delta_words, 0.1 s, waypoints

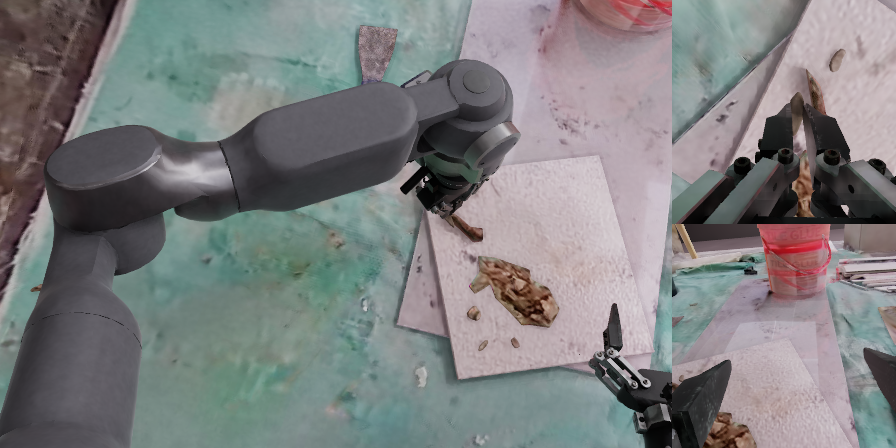R 359 834 228, 14 26 95, 99 0 -15, 88. L 151 961 403, 6 100 4, 83 -7 55, 9. Camera 1028, 0 93 37, 100 0 0

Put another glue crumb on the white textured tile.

L right 23 down 9 away 15 ccw 1 tipleft 1 close 9
